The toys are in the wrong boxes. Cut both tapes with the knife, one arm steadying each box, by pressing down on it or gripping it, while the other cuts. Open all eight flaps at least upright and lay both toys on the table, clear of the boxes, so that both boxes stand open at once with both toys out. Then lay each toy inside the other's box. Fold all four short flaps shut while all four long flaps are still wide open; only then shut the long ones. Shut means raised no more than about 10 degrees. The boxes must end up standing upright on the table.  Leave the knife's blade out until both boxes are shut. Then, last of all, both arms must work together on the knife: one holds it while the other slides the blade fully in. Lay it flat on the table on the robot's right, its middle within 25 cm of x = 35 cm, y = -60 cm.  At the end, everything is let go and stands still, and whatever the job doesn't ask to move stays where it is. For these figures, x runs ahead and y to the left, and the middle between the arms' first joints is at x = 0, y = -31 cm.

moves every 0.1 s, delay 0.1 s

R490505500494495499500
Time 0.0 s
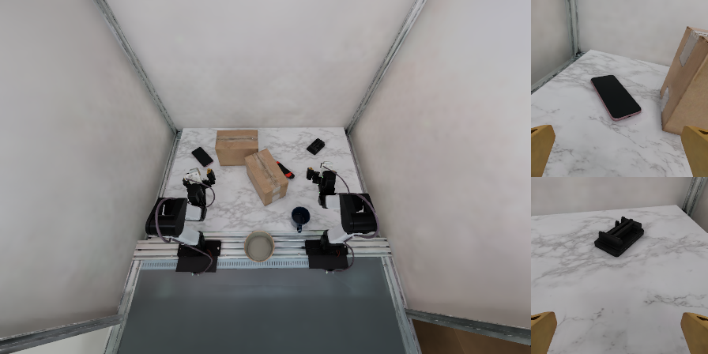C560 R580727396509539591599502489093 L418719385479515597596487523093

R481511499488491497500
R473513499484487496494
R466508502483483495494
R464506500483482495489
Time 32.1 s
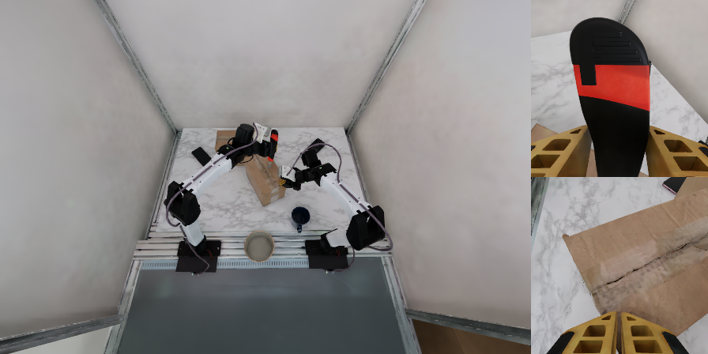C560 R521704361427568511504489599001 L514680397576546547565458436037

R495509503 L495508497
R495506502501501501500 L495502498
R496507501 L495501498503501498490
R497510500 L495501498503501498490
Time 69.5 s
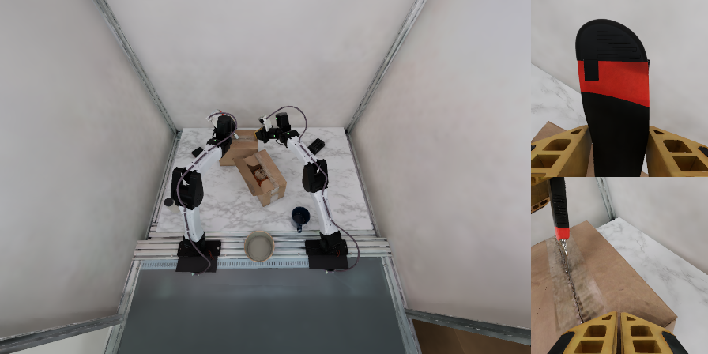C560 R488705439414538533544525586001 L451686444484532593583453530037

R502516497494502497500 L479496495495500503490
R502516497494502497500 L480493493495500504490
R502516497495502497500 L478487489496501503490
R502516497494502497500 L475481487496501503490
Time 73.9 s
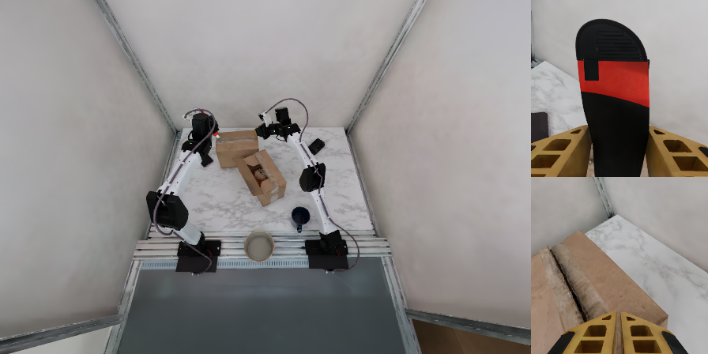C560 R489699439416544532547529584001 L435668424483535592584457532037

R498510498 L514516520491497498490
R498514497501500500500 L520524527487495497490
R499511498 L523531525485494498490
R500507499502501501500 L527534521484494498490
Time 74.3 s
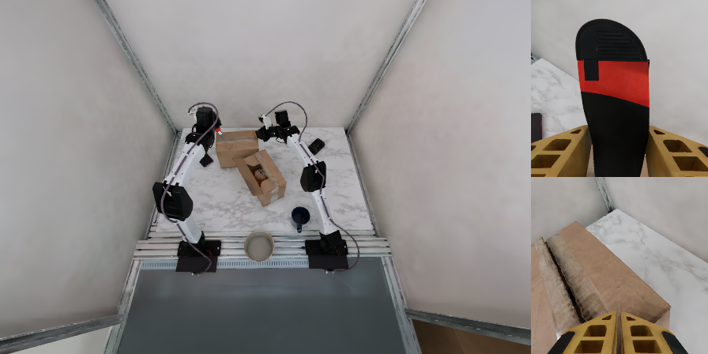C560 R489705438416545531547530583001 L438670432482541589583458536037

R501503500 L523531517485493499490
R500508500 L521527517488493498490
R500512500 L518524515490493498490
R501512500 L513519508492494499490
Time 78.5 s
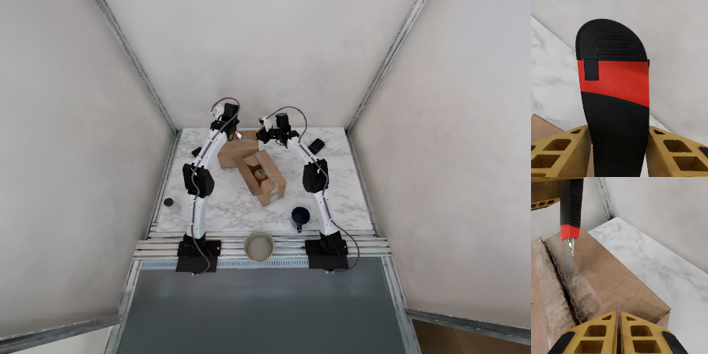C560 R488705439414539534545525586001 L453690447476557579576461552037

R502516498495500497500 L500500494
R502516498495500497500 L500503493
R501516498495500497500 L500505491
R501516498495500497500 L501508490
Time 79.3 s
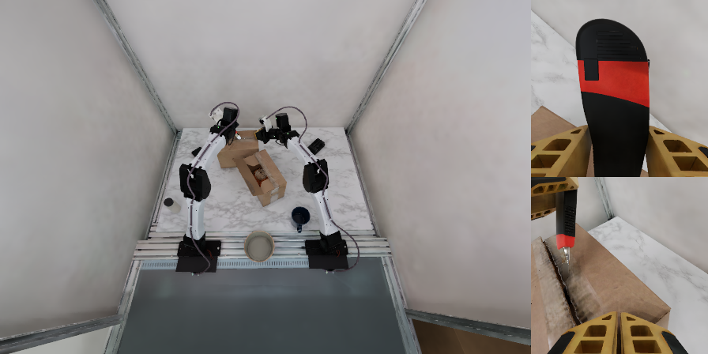C560 R488705439414539534545525585001 L452691445476555580575458551037

R501516498495500498500 L504494490498501502490
R501516498495500498500 L504490490498501502490
R501516498495500498500 L503485488498501502490
R501516498495500498500 L503480486498501502490
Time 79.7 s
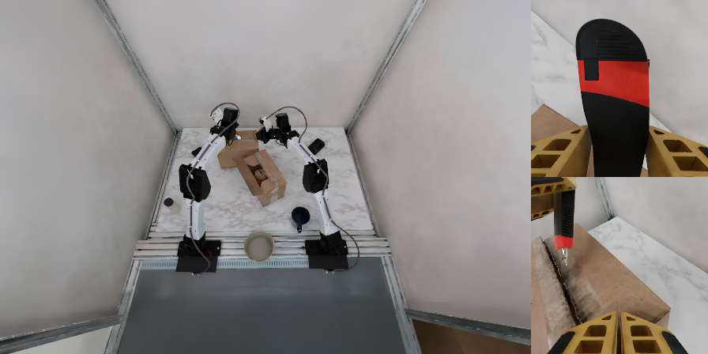C560 R488705439414539534545525585001 L452692444476555580575458551037

R501516498495500498500 L503475485
R500516498495500498500 L503468485
R500516498495500498500 L502470487
R501516498495500497500 L502471488
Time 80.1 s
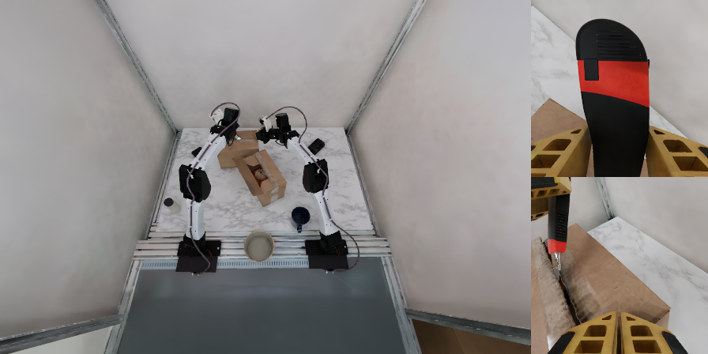C560 R488705439414539534545526585001 L452691442475557578576461552037

R501516499496500497500 L502471489
R501516499496500497500 L502471490
R501516499496500497500 L502472491
R502515499496500497500 L502472491
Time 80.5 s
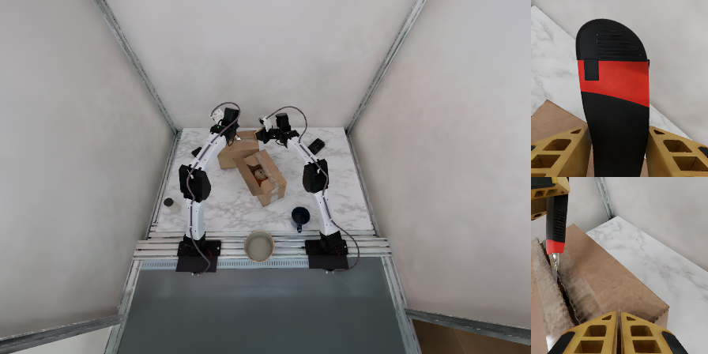C560 R488705438414539533545526585001 L452691441475558578576462553037

R502516500497501497500 L502473492503501499490
R501515500497501497500 L502475495504501499490
R501515500497501497500 L501481499504501498490
R502515501498501498500 L502490501503501499490
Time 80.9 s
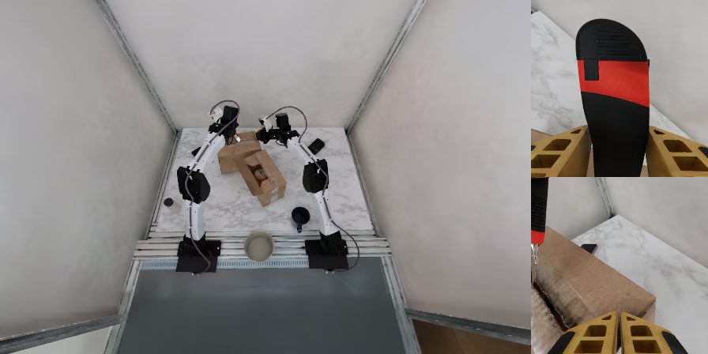C560 R489706438414540533545527585001 L452685439475557579576461552037

R501514501498500498500 L503505503
R501514501498500498500 L503523506496501501490
R501514501498500498500 L502529507495501502490
R501514501498500498500 L502528507495501502490
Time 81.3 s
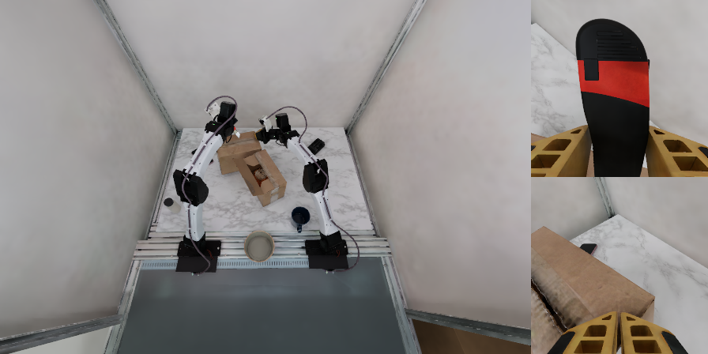C560 R489706438414540533545527585001 L452677437476552582575457549037

R501514500498500498500 L502528507495501502490
R500514500498500498500 L502527506495500501490
R500514500498500498500 L501522504496500501490
R501514500498500498500 L500511501
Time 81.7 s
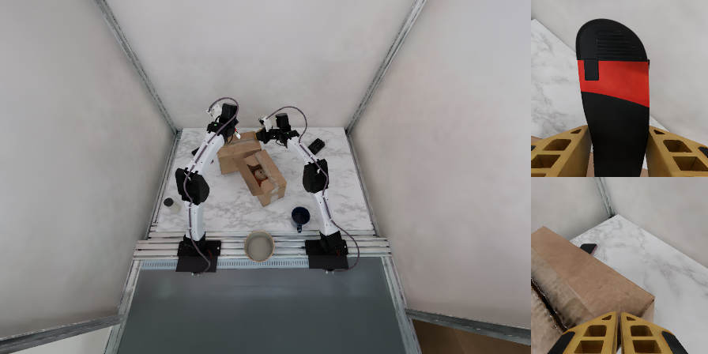C560 R489706438414540533545527585001 L453682439476554580576459551037

R501514501498500498500 L500501500
R501513500498500498500 L500495500
R500513500498500498500 L500495500
R500513500498500498500 L500496500
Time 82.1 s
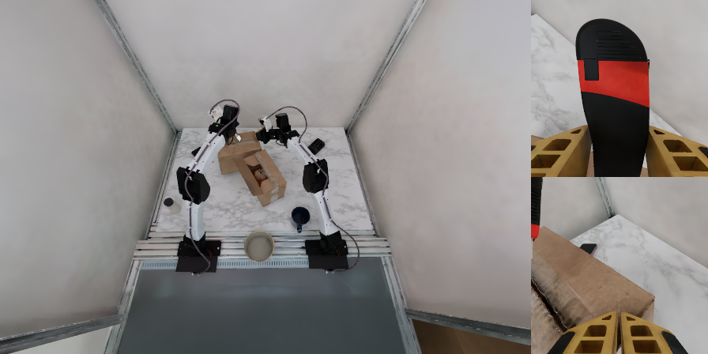C560 R489706438414540533545527585001 L453685439475556579576461551037

R500513500 L500496500
R501513500498500498500 L500496500
R501513500498500498500 L499496500
R501513500498500498500 L499496500
R500513500498500498500 L499496499
R500513500498500498500 L500496499
R502507500498500498500 L498498499
R503502500498500498500 L496499498
R505496499498500498500 L494500497
R505491499 L494502496
R512486498 L492500494
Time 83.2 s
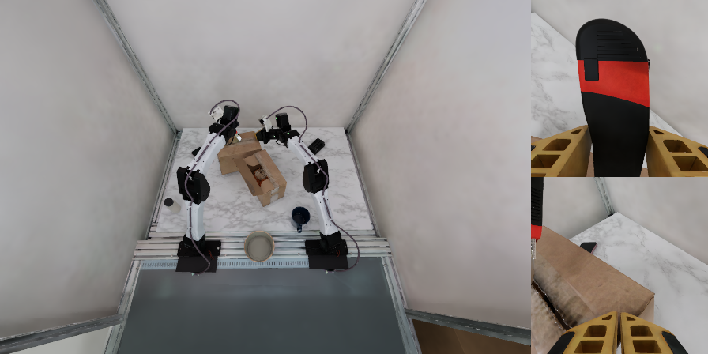C560 R489706437415542532546529584001 L453686439476556579577461551037

R519481498 L490494494
R524469501507499502500 L491486493
R523451505514498505500 L492479492
R516435507519497507500 L493477492
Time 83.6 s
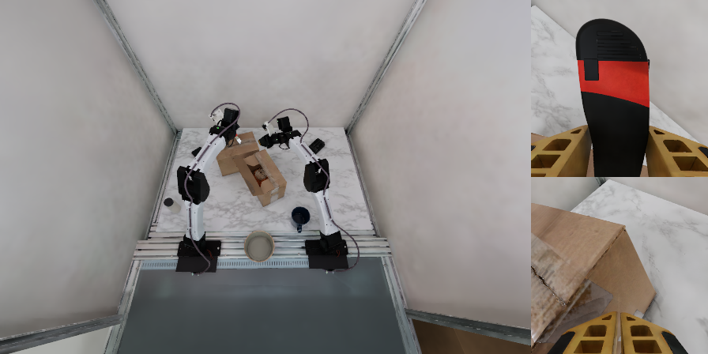C560 R496718434420555526552540576001 L453690439476557578577462551037

R505422509523496509500 L493479493
R496414509525494510500 L493481493
R493413508526494511500 L493482493
R492413509526494511500 L493482494
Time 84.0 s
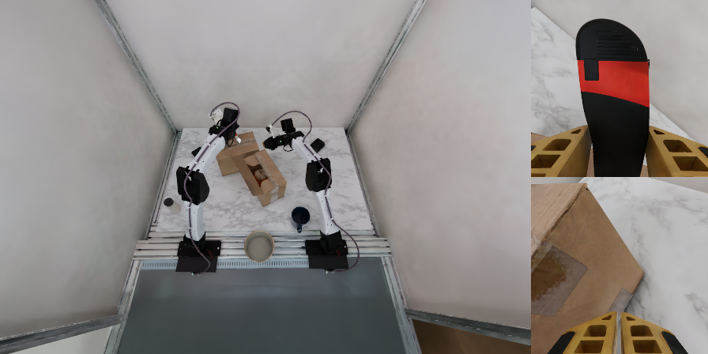C560 R501722433422558524554542573001 L453689439476557579577461551037

R492412510526495511500 L493482494
R492412510526495511500 L493484494
R492415510525495511500 L494490495
R493426510523496510500 L496499497
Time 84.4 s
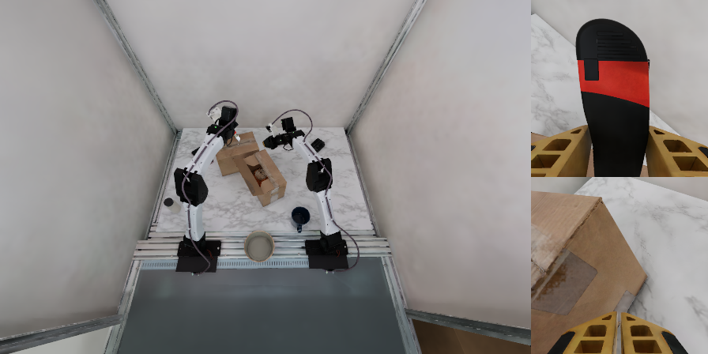C560 R500716433421556525552540576001 L452683438477554581576458550037

R494445511519497508500 L499503497497500501490
R496469510513499505500 L502503495497500501490
R498490510508500503500 L503499493
R500502508504501501500 L504495493
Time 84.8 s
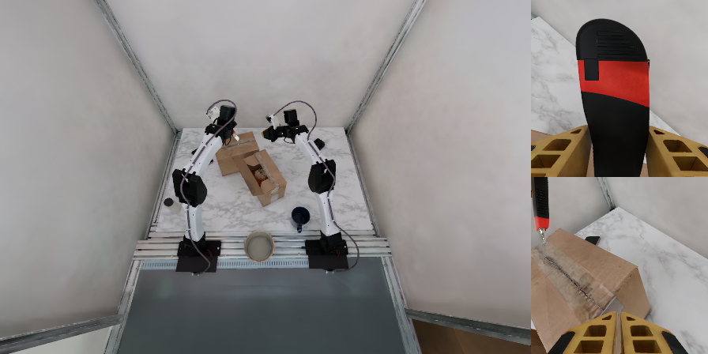C560 R498699434416545530546530583001 L451682436476555580576460551037

R501506505 L505492492
R501509503 L505489491
R500511501 L505488490
R500510499497500499500 L506490490
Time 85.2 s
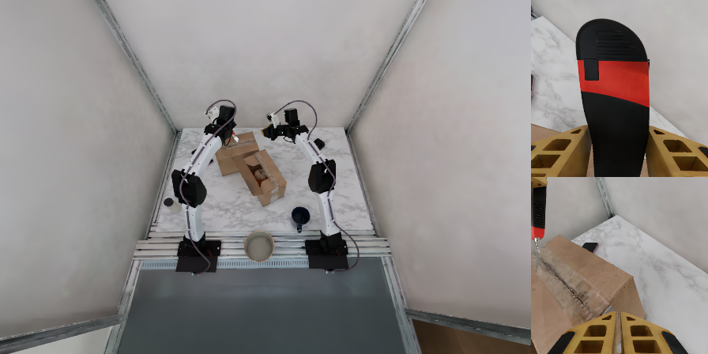C560 R498697436415542533546527585001 L451681435476556579576460551037

R500509500497500499500 L507494492
R500509500497500499500 L507499494
R500509499 L507502495
R500508500 L507503496
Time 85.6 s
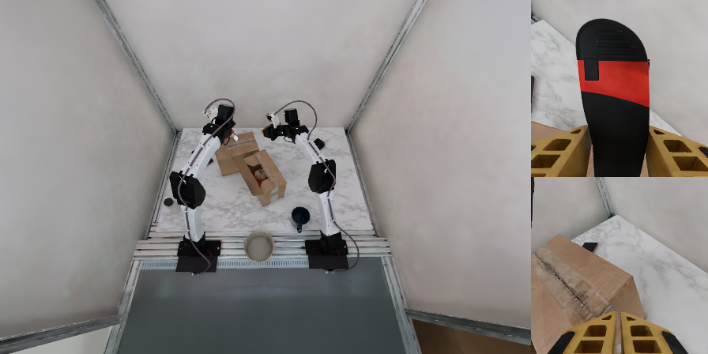C560 R498698436415542533546527585001 L450679434476555580576459550037

R500508500 L507503496
R500508500 L507502496
R500508500 L505502497
R500507500 L502502498
R500505501 L498502499
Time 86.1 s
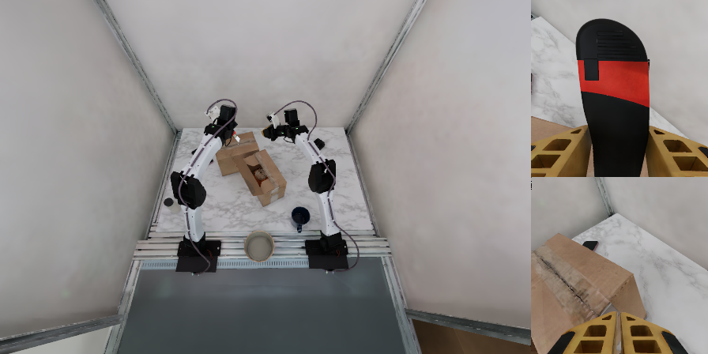C560 R498698436415543532546528584001 L453679433477555580577460550037

R500503501 L497501500
hold
R500497500
R500496500
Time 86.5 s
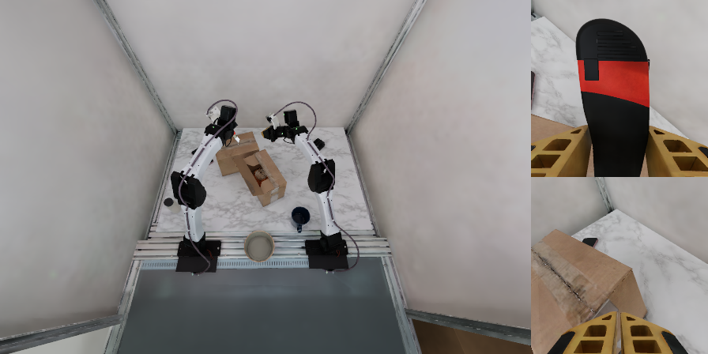C560 R498700436416544531546529584001 L452679432476556580576460551037

R500497501
R500497500
R500497500
R500498500
R500498500
R500498500
R488499491499499498500 L498499500503498501490
R477500481497498496500 L495499500506495502490
R477500481497498496500 L495499500507494502490
R469501474496498494500 L496495502510493501490
R464500469495497493500 L497491504513492501490
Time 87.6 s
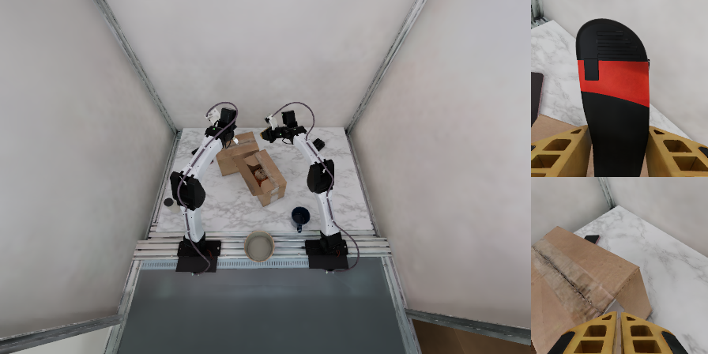C560 R496702433416546529546530584001 L450682431471554579575462554037

R471498473496498494500 L499490504512493500490
R470494474496498494500 L498489503513493500490
R473495476497499494500 L497490503512493500490
R475494479497500495500 L497492502511493500490
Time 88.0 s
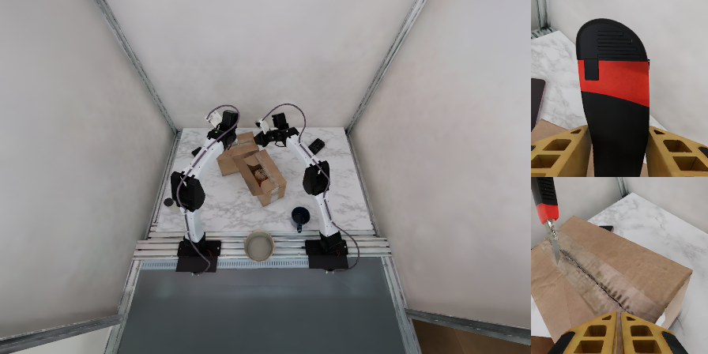C560 R486702426417551524543531585001 L449681431465548580573460556037

R481509484496501495500 L497494501511492501490
R488518489496501496500 L496496500511492501490
R494517494497502497500 L497497499509494501490
R497520496497503497500 L499497501508496500490
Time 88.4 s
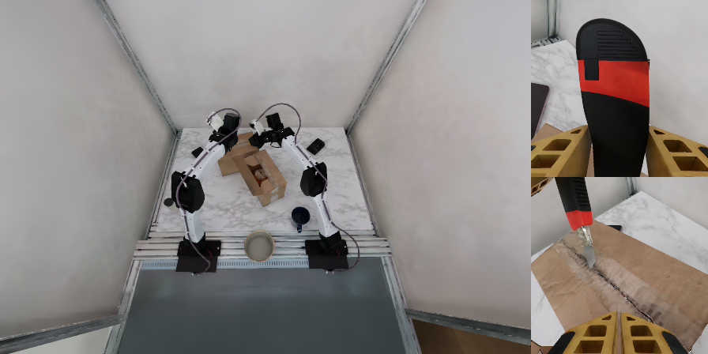C560 R481702422418553522542530586001 L447682431458542581570458558037

R496517497498502498500 L500497502507497499490
R496511498 L502498501506498499490
R496508497 L503498501505499499490
R496511496 L503499501504500499490
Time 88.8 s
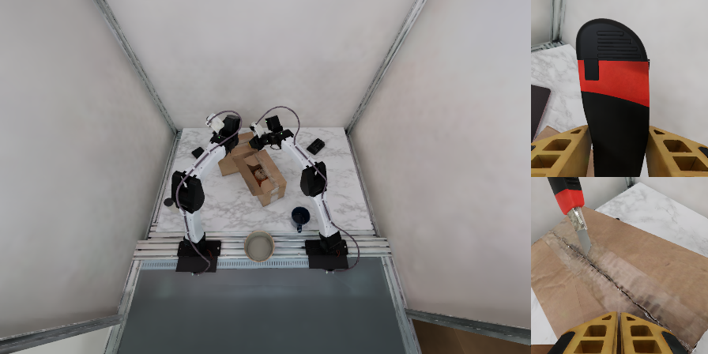C560 R481706422419554522543530585001 L446683431455539581569457559037

R497514495498502498500 L503500501504500499490
R498517494497502498500 L503501501504500499490
R498518494496502498500 L503502501503500499490
R498518493495502497500 L503500501503500499490
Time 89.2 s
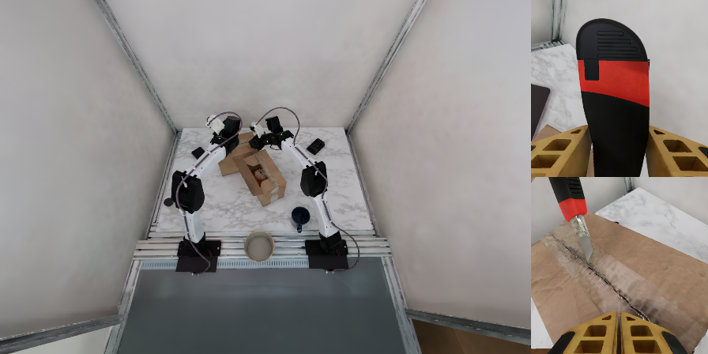C560 R480706423418552523542528586001 L446684431455539581568457559037

R498518493495502497500 L503498501503500499490
R498519493494502497500 L503498501503500499490
R498519492494502496500 L503498501503500499490
R499518492494502496500 L503498501503500499490
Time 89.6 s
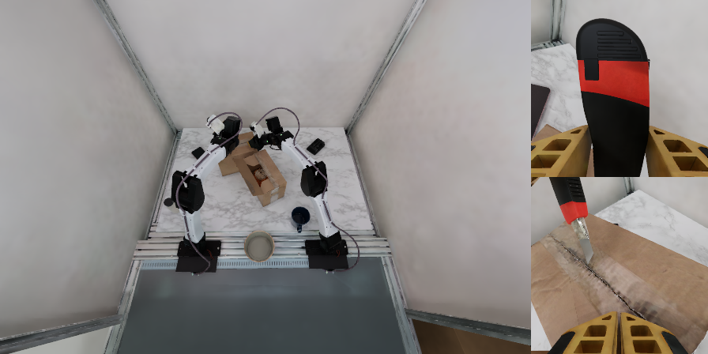C560 R480706423418551524542528586001 L446684431455538581568456559037

R499518492494502496500 L503498501
R499518492494502496500 L503498500
R499517492494501496500 L501498500
R499516493494501497500
